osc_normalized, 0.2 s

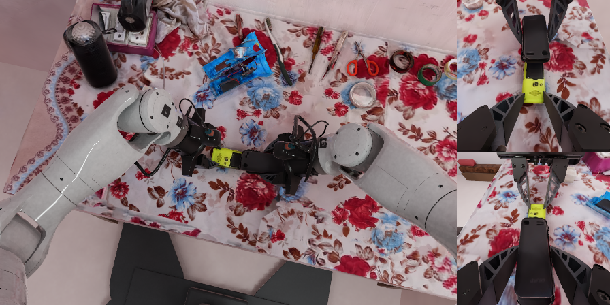R 407 -54 31, -5 64 -77, 100 7 0, 49. L 403 67 23, 3 -50 -87, -100 -6 0, 42. Camera 160 -19 997, 25 6 -97, 22 -97 0

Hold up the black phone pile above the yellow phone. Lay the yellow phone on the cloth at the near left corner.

[0.000, 0.000, 0.000, 0.000, 0.000, 0.000, 0.24, -0.006, 0.068, -0.002, -0.001, 0.004, 0.001, 0.28]
